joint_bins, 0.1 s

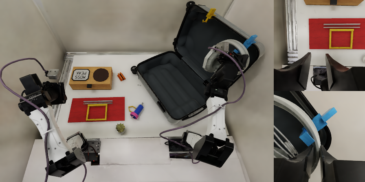R joints -19 61 57 22 22 -61, 307 -507 448, 72 -64 29, -56 -28 78, 13. L joints 30 55 77 -73 18 22, 192 369 279, 67 3 -74, 3 -100 -1, 31. Camera -180 5 950, 52 -2 -86, -2 -100 2

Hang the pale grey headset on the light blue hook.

127 128 128 128 127 128 0 128 128 128 128 128 128 93
